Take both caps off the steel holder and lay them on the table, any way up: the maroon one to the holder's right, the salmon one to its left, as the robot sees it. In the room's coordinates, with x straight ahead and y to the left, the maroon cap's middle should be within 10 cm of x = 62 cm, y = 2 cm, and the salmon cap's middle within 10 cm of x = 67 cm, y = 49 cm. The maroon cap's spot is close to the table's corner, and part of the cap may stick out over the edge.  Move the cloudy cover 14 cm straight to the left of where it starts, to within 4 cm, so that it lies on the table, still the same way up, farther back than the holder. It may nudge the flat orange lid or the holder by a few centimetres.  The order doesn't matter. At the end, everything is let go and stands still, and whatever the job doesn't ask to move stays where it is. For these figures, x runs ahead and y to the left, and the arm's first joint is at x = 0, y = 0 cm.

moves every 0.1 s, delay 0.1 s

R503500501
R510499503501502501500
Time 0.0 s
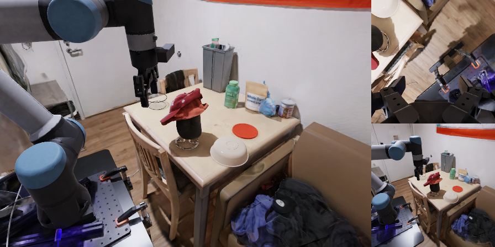C534 R471574395503600502482502402085

R522499507502503502500
R537500512503506503500
R553502518504508504500
R569505523505511505500
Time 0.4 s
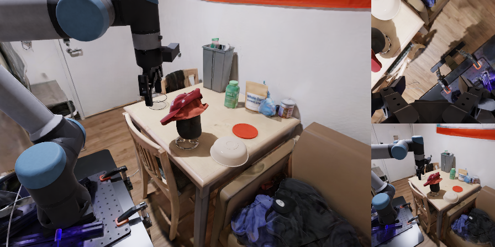C534 R479573397501600504478504403085

R584511527506513506500
R598520532506515508500
R610531535507517509500
R619544538507518510500
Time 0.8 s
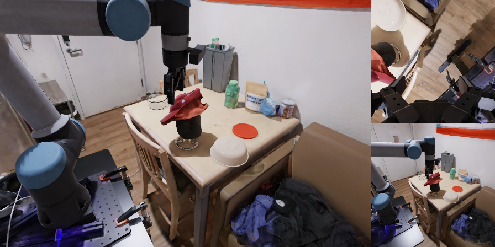C534 R498576403497600508468507405085

R593538530506515508500
R596550531506515508500
R600563532506516509500
R608581535506518511500
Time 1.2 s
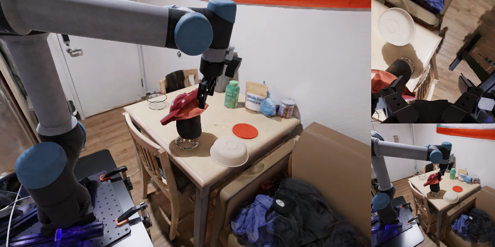C534 R522586411491599514455509411085

R586569528505515509500
R587582529505516510500
R586594530505517510500
R567578523504513508500
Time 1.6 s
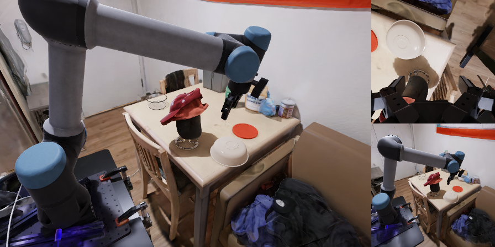C534 R548606420485597521442509419085

R568592524504514509500
R566602524504515510500
R565616525504516511500
R549594520503513509500
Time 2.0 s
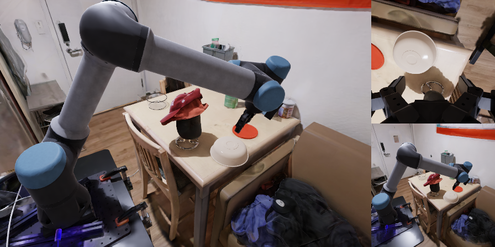C534 R562626425482595526433507426085

R544598519503513509500
R537598517503512509500
R533599516503512509500
R527595514502511508500
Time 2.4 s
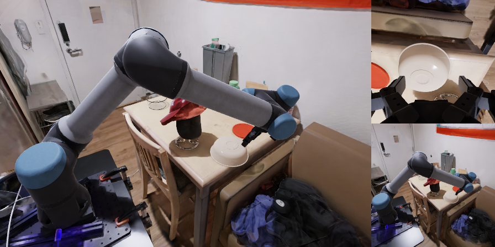C534 R573649430478593530425504434085

R520582512502509507500
R513563508501507505500
R508542505501505504500
R504526503501503503500
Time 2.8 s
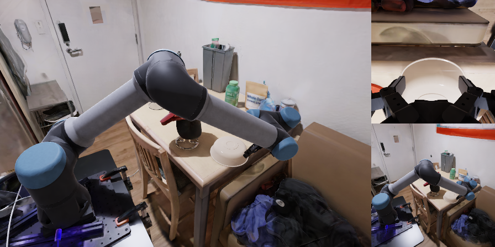C534 R578667433476591533420501439085

R501515501
R500509500
R499506499
R499504499
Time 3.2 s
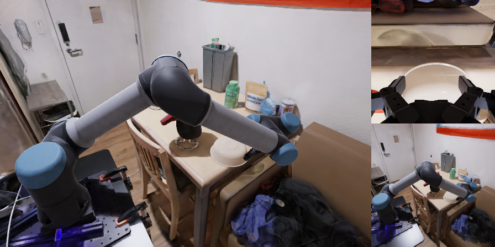C534 R579670433475591534420500440085

R499503499
R499502499
hold
hold
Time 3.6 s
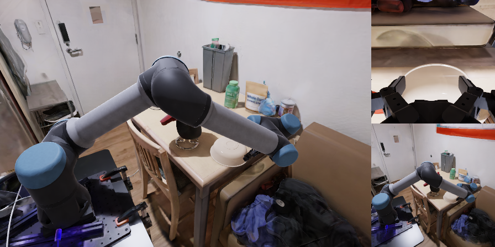C534 R578670433474590534419500441085

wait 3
R498505502
R496511504
R495516505
R493520507499500499500
R494518506
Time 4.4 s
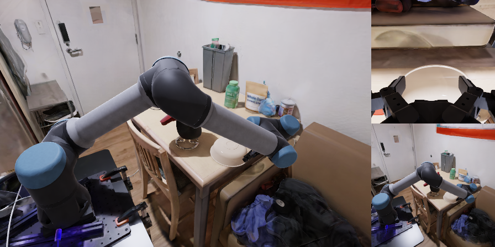C534 R578673433475590534419500441085

R493518507
R492519508
R491520509
R490522510
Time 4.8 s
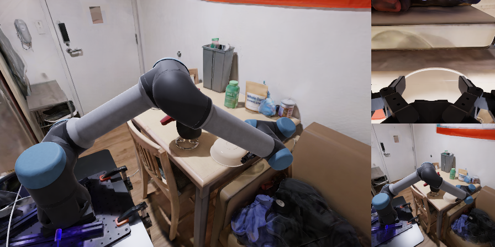C534 R577677435475591534419500441085

R491517509
R490513512
R489509515
R488507518
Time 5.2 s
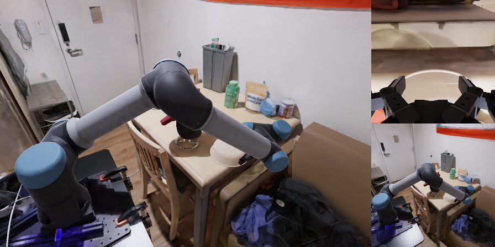C534 R575680437475591534419500441085

R487506520
R489504517
R488503518
R488502519
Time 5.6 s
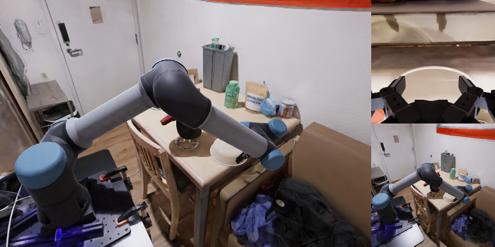C534 R572681441475591534419500441085

R487501520
R487500522
R490499518
R490498519
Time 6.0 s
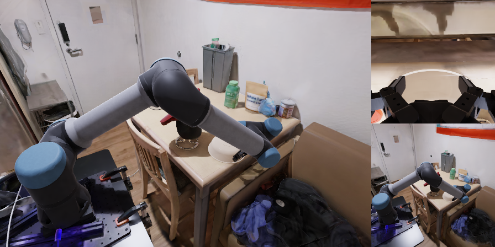C534 R569683445475591533419499441085

R490497519
R489496521
R488496522
R491495518
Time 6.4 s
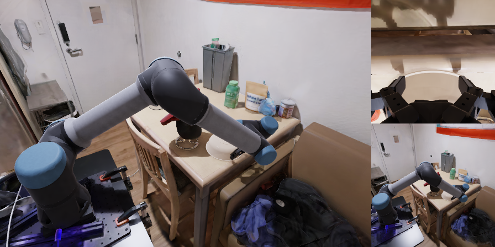C534 R567683449475591533419499441085

R491495519
R491495519
R490495521
R489494522
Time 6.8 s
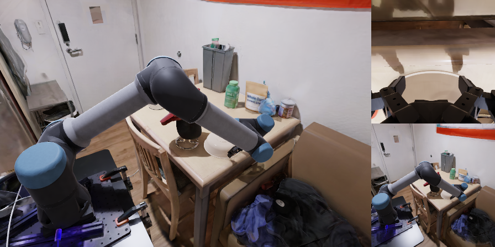C534 R564683454474591533419499441085

R491494519
R491494519
R490494520
R489494521
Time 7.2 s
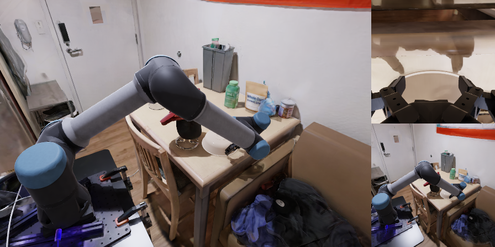C534 R561683458474591533419499441085

R489495522
R491495519
R491495519
R490495520
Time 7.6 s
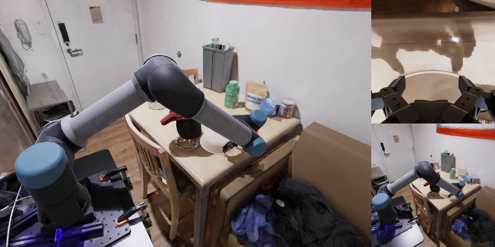C534 R559683463475591533419499441085

R489495521
R489495522
R491494518
R492494516
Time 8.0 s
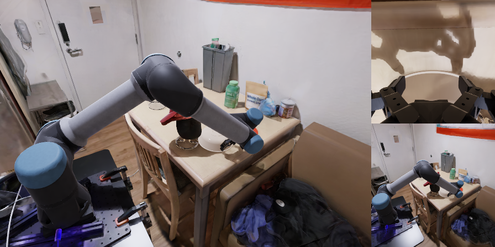C534 R557683467475591533419499441085

R493495514
R495495511
R496495508
R501487501
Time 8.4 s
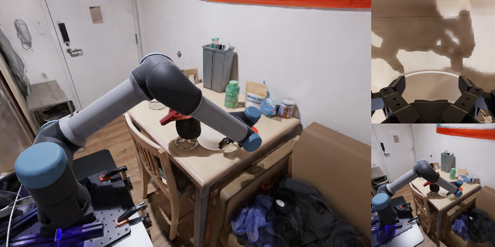C534 R556683469475591533419499441085

R505478495
R506462493
R507449493
R505455495
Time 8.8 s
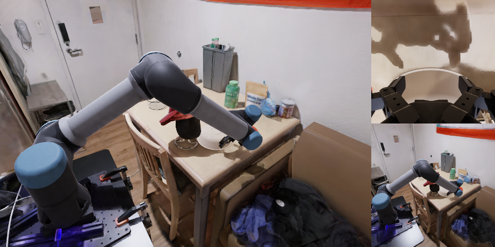C534 R556677467475591533419499441085

R504465497
R503477498
R502485499
R502490500
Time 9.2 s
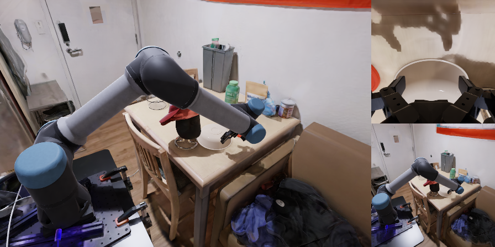C534 R557671467475591533419499441085

R501492500
R501494500
R501496500
hold
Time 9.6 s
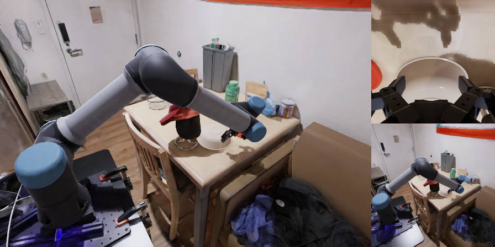C534 R557669467475591534419500441085

hold
hold
R499502500
R499502500
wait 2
R496479503496503500500
R492457506493507501500
R488436509489511501494
